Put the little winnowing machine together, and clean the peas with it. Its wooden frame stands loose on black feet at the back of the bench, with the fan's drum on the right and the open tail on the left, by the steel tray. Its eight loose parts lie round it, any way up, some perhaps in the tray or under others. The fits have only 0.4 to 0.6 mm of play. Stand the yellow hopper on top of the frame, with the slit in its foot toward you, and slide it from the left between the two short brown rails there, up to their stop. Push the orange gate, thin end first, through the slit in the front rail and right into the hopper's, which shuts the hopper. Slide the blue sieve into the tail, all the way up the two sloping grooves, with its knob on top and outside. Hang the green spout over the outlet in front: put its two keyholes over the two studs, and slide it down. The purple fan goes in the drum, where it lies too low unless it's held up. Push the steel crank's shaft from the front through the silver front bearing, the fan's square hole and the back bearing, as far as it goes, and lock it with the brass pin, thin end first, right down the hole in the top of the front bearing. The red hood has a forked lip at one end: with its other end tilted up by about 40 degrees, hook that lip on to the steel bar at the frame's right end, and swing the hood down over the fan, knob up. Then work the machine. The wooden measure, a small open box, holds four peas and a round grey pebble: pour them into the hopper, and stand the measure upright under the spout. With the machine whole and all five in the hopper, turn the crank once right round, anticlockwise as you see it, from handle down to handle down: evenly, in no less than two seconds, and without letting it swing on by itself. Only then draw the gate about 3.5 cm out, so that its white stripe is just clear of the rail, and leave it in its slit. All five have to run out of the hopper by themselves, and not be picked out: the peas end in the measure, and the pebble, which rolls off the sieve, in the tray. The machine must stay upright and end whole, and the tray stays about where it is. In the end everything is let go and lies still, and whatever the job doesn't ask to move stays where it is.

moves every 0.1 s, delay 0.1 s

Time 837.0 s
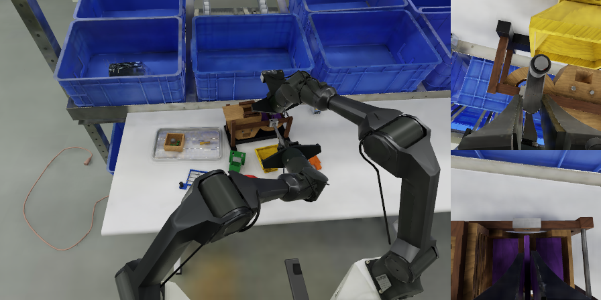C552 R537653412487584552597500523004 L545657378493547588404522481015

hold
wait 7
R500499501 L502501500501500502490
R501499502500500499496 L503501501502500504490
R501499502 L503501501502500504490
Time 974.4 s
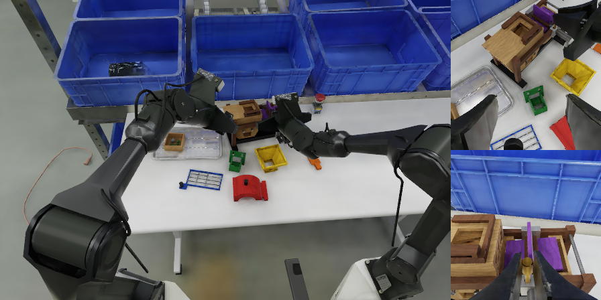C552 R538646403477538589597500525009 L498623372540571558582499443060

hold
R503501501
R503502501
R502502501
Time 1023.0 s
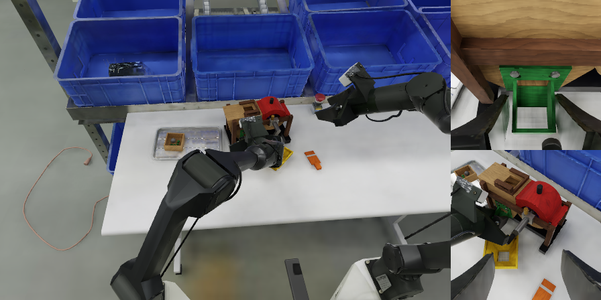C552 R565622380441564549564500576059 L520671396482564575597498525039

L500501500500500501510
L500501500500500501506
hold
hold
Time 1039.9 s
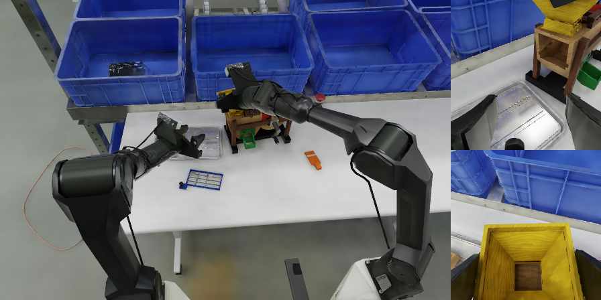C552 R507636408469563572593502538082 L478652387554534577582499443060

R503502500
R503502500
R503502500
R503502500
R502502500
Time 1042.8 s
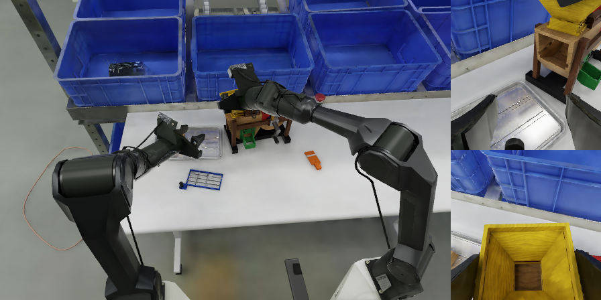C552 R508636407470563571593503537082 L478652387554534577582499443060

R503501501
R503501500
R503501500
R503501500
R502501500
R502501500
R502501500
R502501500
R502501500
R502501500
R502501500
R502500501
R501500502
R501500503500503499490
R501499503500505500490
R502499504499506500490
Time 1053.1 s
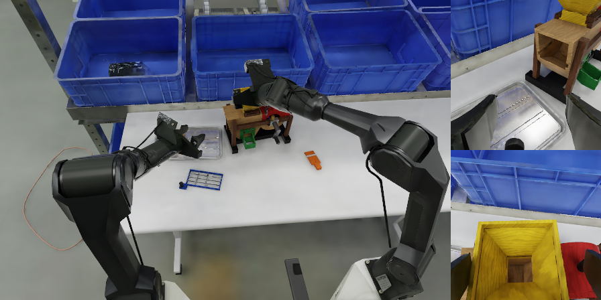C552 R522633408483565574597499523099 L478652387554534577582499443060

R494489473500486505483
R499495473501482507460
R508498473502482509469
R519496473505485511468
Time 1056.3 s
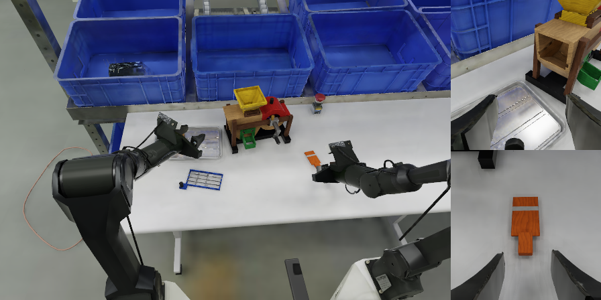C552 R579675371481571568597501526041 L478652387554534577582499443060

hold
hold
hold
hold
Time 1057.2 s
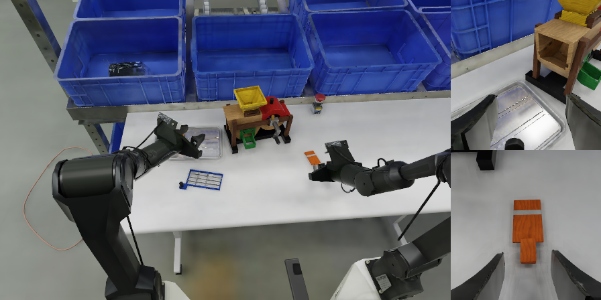C552 R577678374482571568597501525041 L478652387554534577582499443060

R498509511
R498506508
R499504506
R499501504
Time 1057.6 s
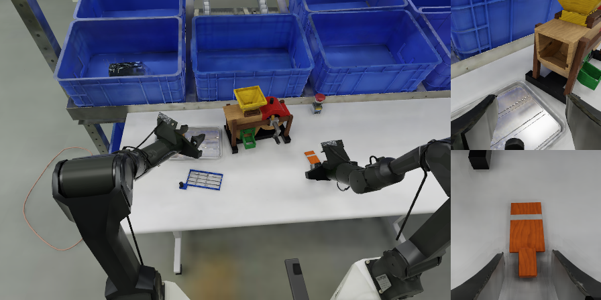C552 R577681377482571568597500525041 L478652387554534577582499443060

R500500502
hold
hold
R500498500
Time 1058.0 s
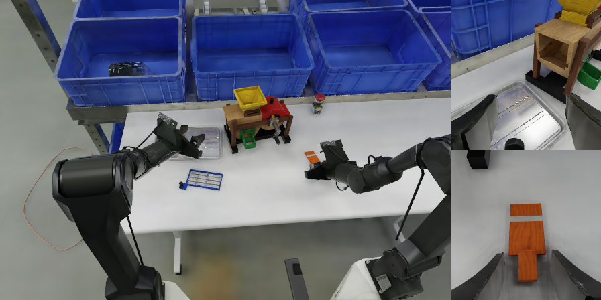C552 R576682377482571568597500525041 L478652387554534577582499443060

R500498500
hold
hold
hold
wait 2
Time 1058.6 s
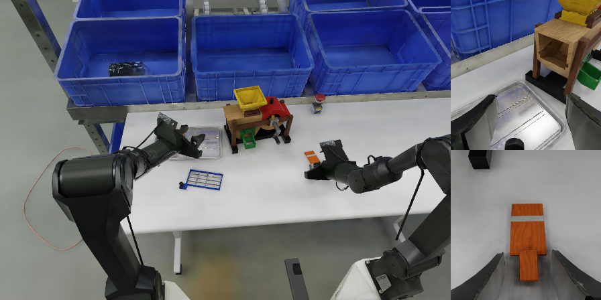C552 R576682377482571568597500526041 L478652387554534577582499443060

hold
R501499500500500501466
R501499500500500501466
R500499500500500500479
R500500500500500500492
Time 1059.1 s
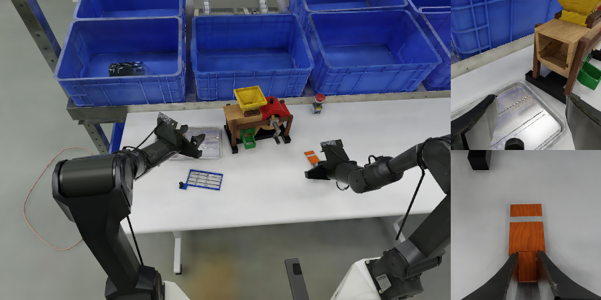C552 R576681378482571568597500526015 L478652387554534577582499443060

R500500500500500500492
R500500500500500500492
R500492499
R499483499499500499490
R491481490494499503490
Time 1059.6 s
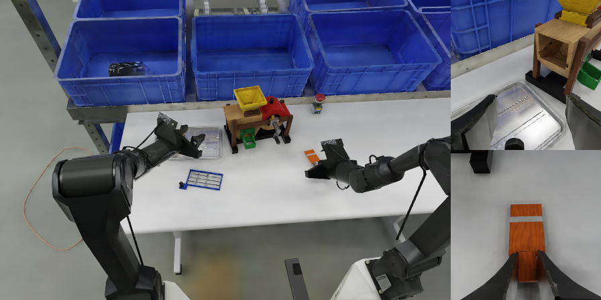C552 R576680378481570569597500526015 L478652387554534577582499443060

R482484481489497506490
R475483472486497505490
R472480466484496502490
R467471476489494499490
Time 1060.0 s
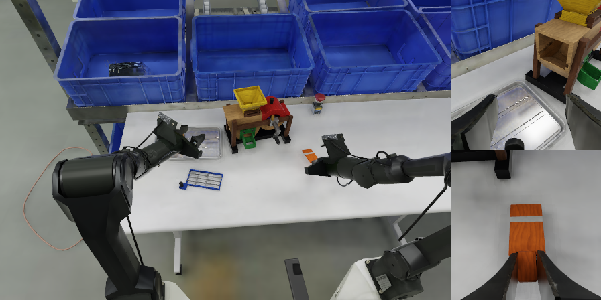C552 R571672372476574562596508528015 L478652387554534577582499443060

R475479486494497498490
R470473495500498497490
R460467506505499495490
R448459517508499494490
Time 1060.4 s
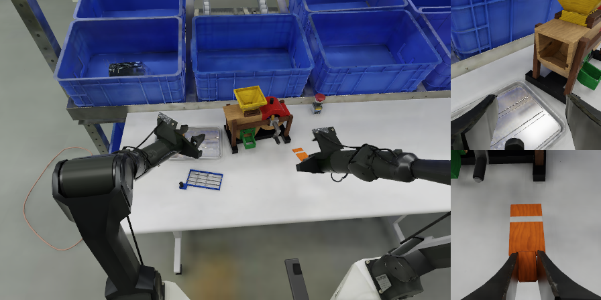C552 R560662369473577558594509532015 L478652387554534577582499443060

R445460522510501495490
R448468522510502495490
R456477517509503495490
R462481514509503496490
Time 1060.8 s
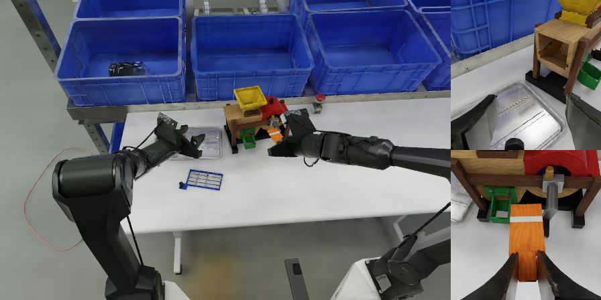C552 R539648374470570565593506536015 L478652387554534577582499443060

R472488513507502496490
R479493513505501496490
R493498517503502495490
R502500519503504494490
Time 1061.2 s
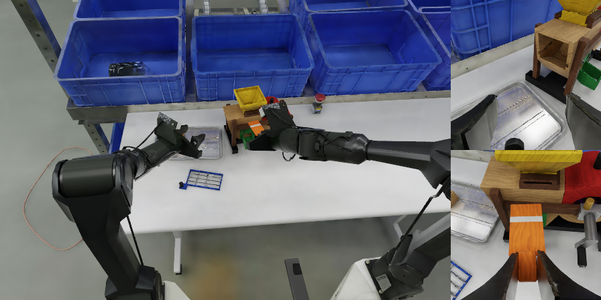C552 R526645377468566568592506538015 L478652387554534577582499443060

R508500515503504494490
R511500511502504494490
R512499509502504494490
R511498508503503494490
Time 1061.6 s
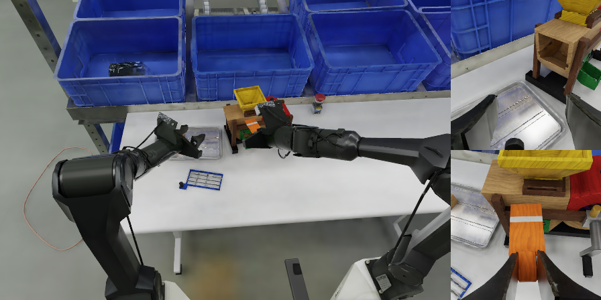C552 R525646380468566568592506538015 L478652387554534577582499443060

R511498507503504495490
R512498507502504495490
R510498506502503495490
R508499505502502496490
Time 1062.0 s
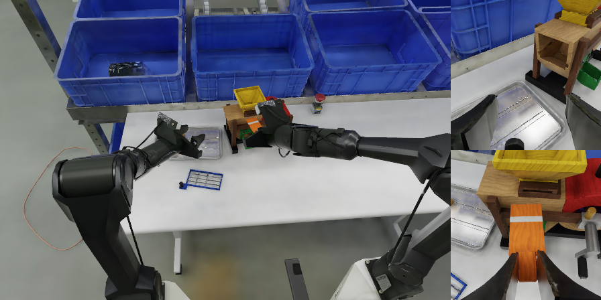C552 R526645381471566570593503536015 L478652387554534577582499443060

R504500502
R502500501
hold
hold
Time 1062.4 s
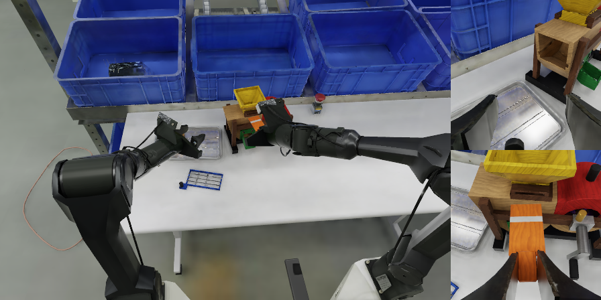C552 R527645382473565571594500535015 L478652387554534577582499443060

hold
R500501501
R500501502501501500490
R499501504
R498501506
R498500506
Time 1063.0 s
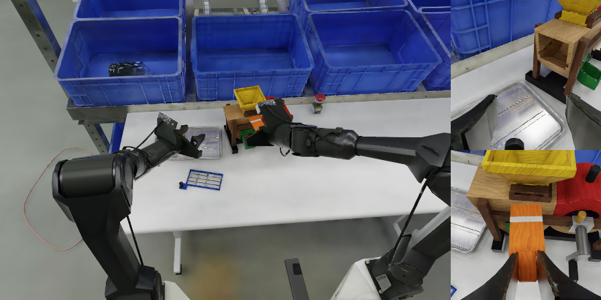C552 R527645382474565571594499535015 L478652387554534577582499443060

R499500506
R500499504
R499499503
R499499501
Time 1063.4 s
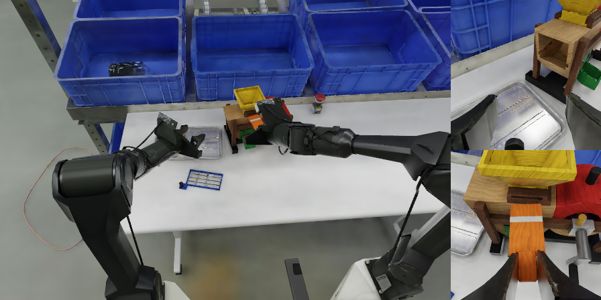C552 R527646384475565572594499534015 L478652387554534577582499443060

R499498501
hold
hold
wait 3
R498499500500499502490
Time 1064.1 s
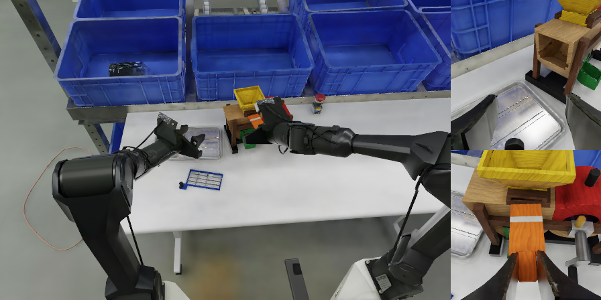C552 R527646384475565572594499534015 L478652387554534577582499443060

R498499500
R498499500
R498499501
hold
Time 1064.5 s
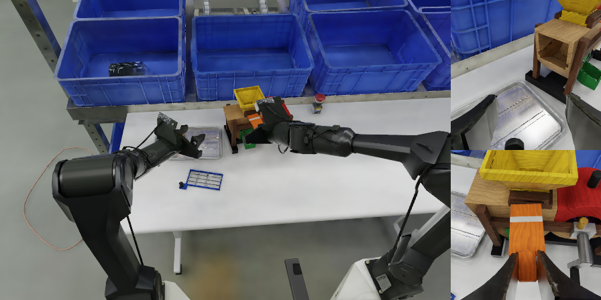C552 R526646385473565572594500535015 L478652387554534577582499443060

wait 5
R500501501
hold
R500502501
R500501501
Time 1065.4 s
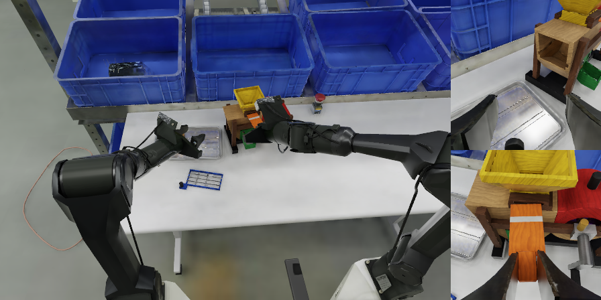C552 R526645385473564572594501535015 L478652387554534577582499443060

R500501502
hold
hold
R499500501
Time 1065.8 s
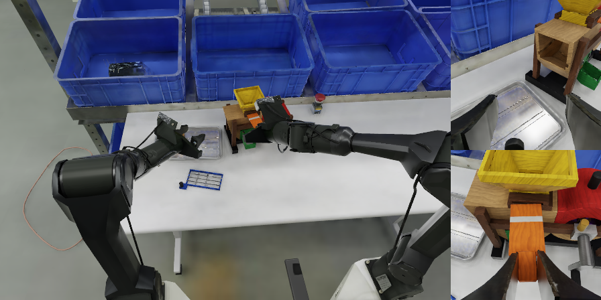C552 R526646385473565571594501535015 L478652387554534577582499443060

hold
R500500501
hold
R500501501
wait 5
R501500501
R502500501
R503500501
R503500501
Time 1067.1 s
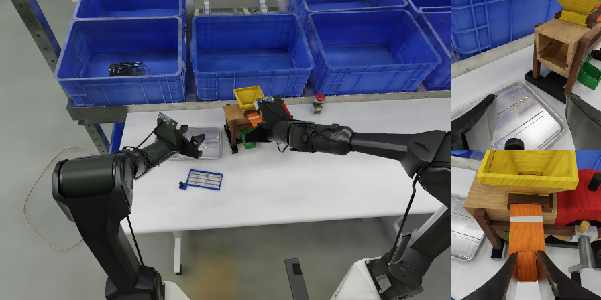C552 R526646386473564572594501535015 L478652387554534577582499443060

R503500501
R503500500
R503500500
R503501500
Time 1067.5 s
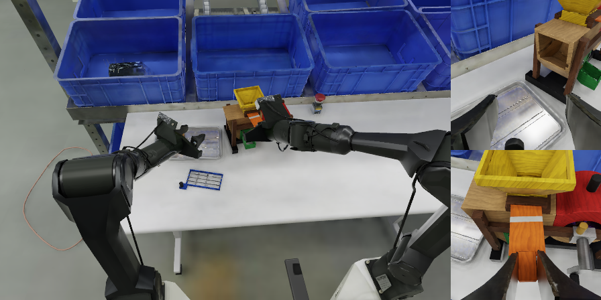C552 R526646387472564572594501535015 L478652387554534577582499443060

R502500501
R501500501500503500490
R500500502500504500490
R498500502500506500490
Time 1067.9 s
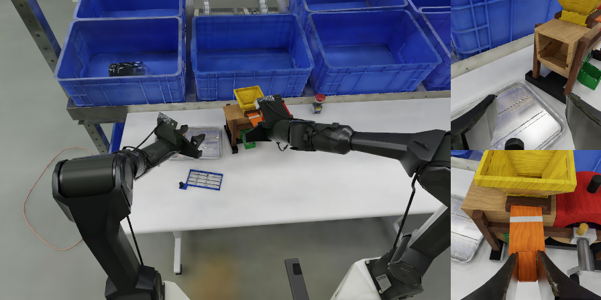C552 R526646387472564572594501535015 L478652387554534577582499443060

R497500500499507499490
R498500499499505499490
R500500498500503499490
R501500498
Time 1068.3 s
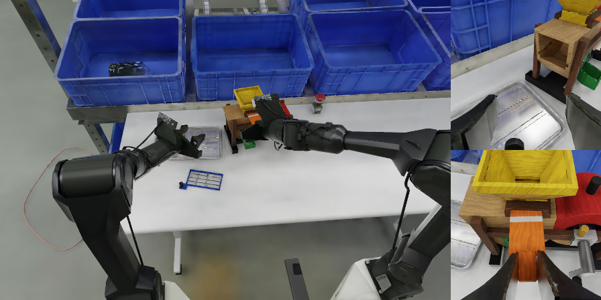C552 R525646388476564573595501530015 L478652387554534577582499443060

R501500497
R501500497
R501500498
hold
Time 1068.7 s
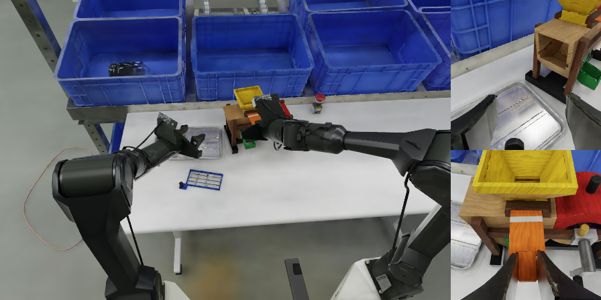C552 R525646388477564573596501530015 L478652387554534577582499443060

hold
hold
hold
R499500500500502500490
